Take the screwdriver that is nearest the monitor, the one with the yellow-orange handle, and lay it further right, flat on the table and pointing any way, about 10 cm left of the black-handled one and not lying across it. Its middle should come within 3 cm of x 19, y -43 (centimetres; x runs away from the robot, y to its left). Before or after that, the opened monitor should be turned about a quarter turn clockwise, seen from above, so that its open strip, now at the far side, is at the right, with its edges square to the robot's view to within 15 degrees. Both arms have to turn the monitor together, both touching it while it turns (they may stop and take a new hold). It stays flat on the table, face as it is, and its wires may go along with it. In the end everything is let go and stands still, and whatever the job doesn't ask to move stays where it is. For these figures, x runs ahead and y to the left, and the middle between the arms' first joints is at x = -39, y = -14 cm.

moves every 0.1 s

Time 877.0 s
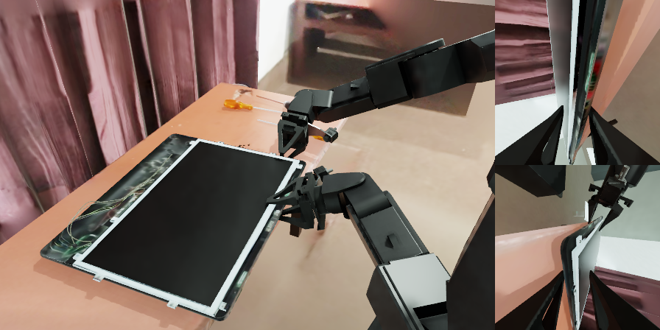C534 R521637457461537415485407466039e598577470 L512640414410539521538592493038e557629325

R502507489e495500498 L494499500e488498500
R502505494 L493497500
R501502499 L497498501
L498499501
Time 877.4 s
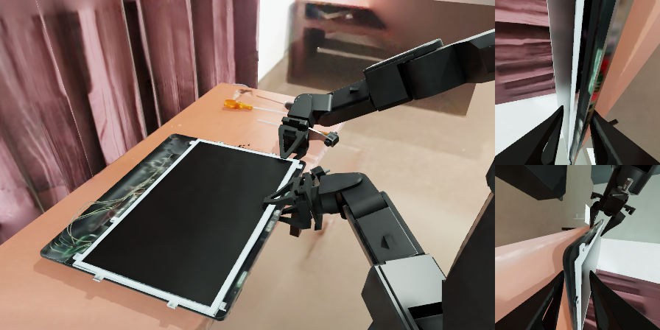C534 R522639455463537415485407466039e597577469 L510639413410538521537592493038e556628325

hold
hold
hold
hold
hold
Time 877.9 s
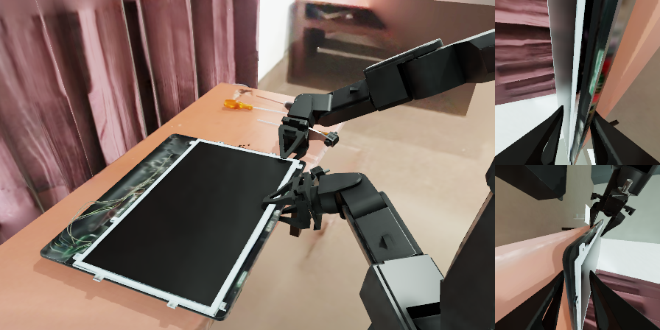C534 R522639455463537415486407466039e597577469 L510639414410538521537593493038e555628325

R503502498500500499469 L496497499501499501469
R506504496500499498469 L492493499501499502469
R512504491499499498482 L487486498503500503480
R516505485499499498484 L482481496504501504480
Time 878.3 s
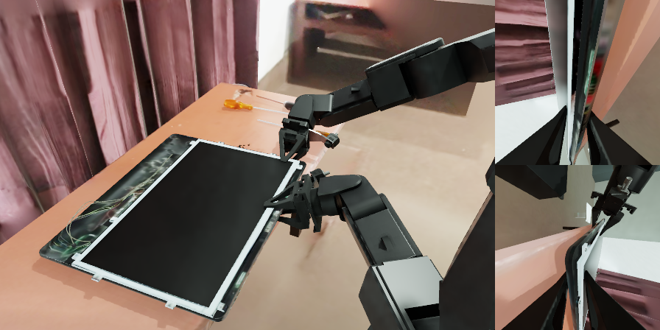C534 R522639454461538416484408466025e599577470 L510640413410538521536593491028e554628323

R521506477498500498484 L478477493505503505480
R526507471497499497484 L477474492506504505490
R530506462496501497490 L478474490506506505490
R531506457497502497490 L479473488506507504490
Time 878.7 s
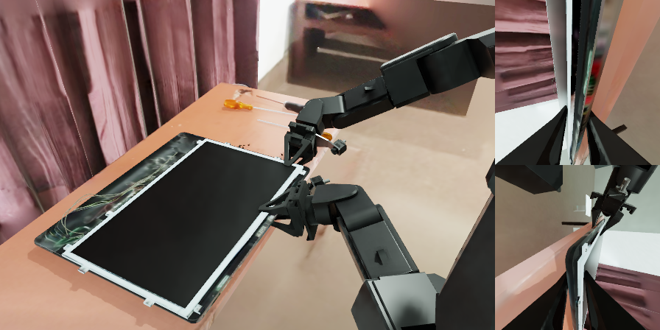C534 R524639448452538421480407468025e608576474 L507640409412536531534593487027e549627315

R533505449496502498490e534500509 L480473487506509504490
R533504444495502498490 L481473487507509504490
R532503440494502498490 L481472488507510504490
R531501437494502498490 L481472490507510504490
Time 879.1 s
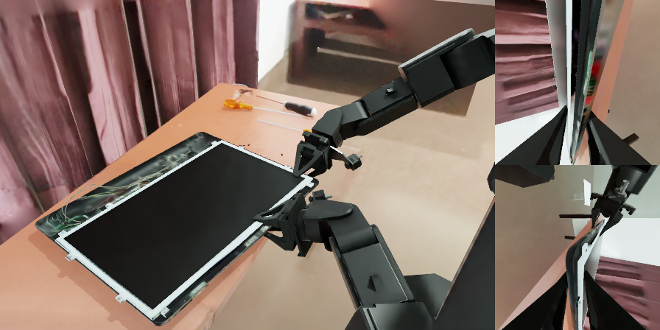C534 R528639438439538430475407472024e619575477 L504640402418536545531593481027e542624302

R530499435494502498490 L480471492507510504490
R529497432493501498490 L481470493508510503490
R527496430492501499490 L480470494508510503490
R526495428492501499490 L479470494507510504490
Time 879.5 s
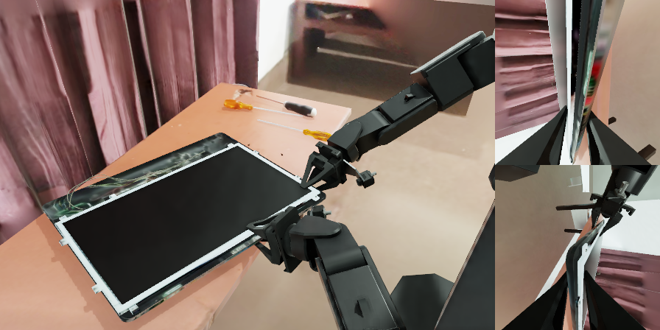C534 R531639427428538442471407476024e625577476 L501640396428537559527593476027e534618290

R525495431492500499490 L480471496507508504490
R524494434492498499490 L483471499508507503490
R523496444493497498490 L486474502507505502490
R521497451493495498490 L488477503506503502490
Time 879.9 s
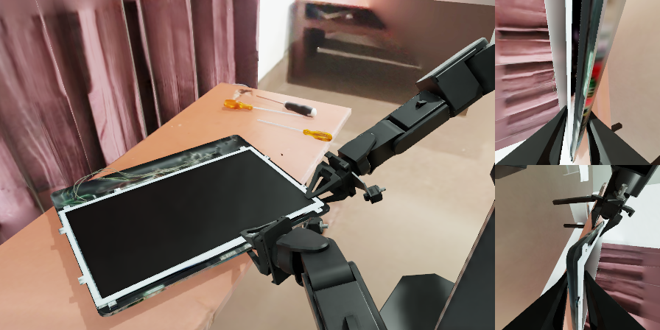C534 R532639419422538450468407480024e627580475 L498640392435537566524593472027e529613283

R511498479497498499490 L498489502504501500490
R502499504500502500490 L507501498501501498490
R502498504e509504499 L506500499
R503499501e508504498 L506499501
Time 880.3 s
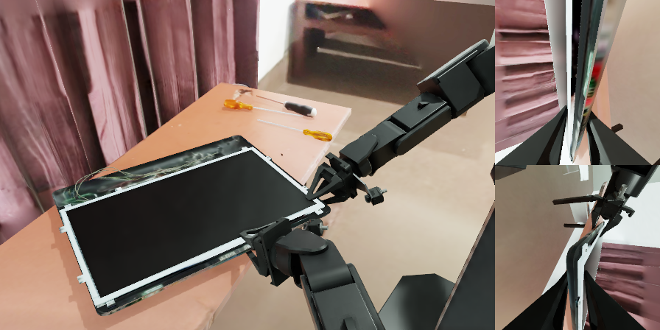C534 R532639418422538450468407480024e627581475 L498640391435537567524593472027e528612282

R502498500 L507498502
R502498500 L506498501
R502498500 L506498501
R502498500 L506498501
